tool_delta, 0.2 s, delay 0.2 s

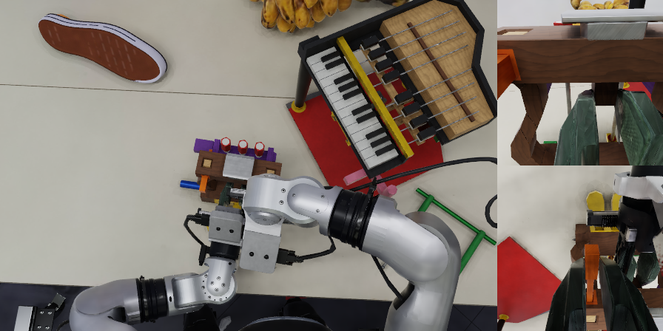R 24 766 170, 1 100 9, -99 -1 16, 9. L -18 806 235, 17 0 98, 98 0 -17, 14. Camera 933, 0 95 31, 100 0 0

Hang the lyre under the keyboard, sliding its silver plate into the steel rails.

R486501501500501501491 L500497500502500500486
